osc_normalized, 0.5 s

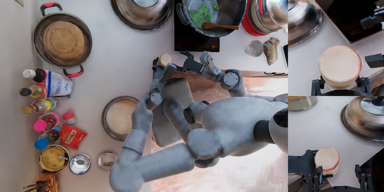R 353 93 127, 66 54 -52, 63 -77 0, 69. L 365 151 44, 65 -59 -48, -67 -74 1, 61. Camera 331 461 898, -12 -17 -98, -31 -93 20

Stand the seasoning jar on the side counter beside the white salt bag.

[-0.004, -0.018, 0.002, -0.005, 0.008, -0.004, -1.00, -0.037, 0.781, 0.093, -0.010, 0.066, 0.159, 0.43]
